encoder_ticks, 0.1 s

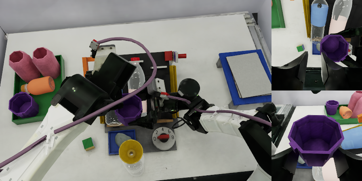R joints 33 105 46 58 -58 2, 283 45 162, -1 100 -1, 100 1 -4, 75. L joints -43 93 104 -73 -24 -36, 289 108 268, 59 3 -81, 0 -100 -4, 33. Camera 5 46 888, 43 -3 -90, -10 -99 -2
2418,3244,2567,2707,1383,2065,75,1562,3109,3227,1214,1771,1639,33

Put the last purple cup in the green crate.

2428,3249,2597,2716,1398,2072,35,1564,3118,3224,1226,1789,1632,32
